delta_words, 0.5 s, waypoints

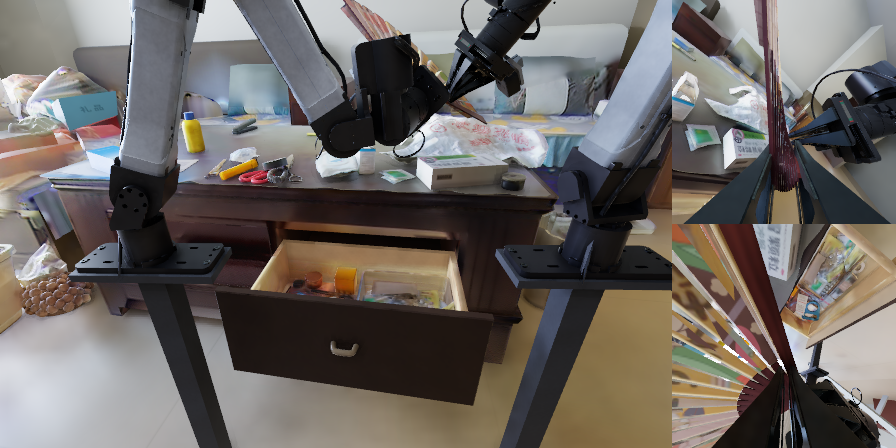R 209 75 656, -54 82 20, 23 37 -90, 9. L 149 71 617, 44 -8 90, 61 -71 -36, 21. Camera 801, -1 45 89, 100 3 0

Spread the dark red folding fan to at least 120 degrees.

R right 5 down 12 near 30 tipnear 11 cw 9 tipleft 4 close 1 L left 2 up 9 away 1 tipright 3 close 12
